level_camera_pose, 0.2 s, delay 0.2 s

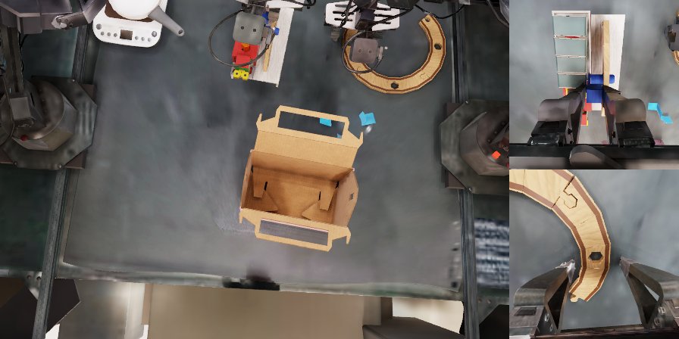R 225 914 489, -1 100 1, -100 -1 9, 55. L 25 771 455, 2 100 0, 98 -2 -20, 17. Camera 928, 1 98 20, 100 -1 0
R556728372499600501400499509055 L506693364502600500598498480017

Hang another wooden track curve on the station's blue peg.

R557730371500600500400500509013 L506693364502600500598498480000
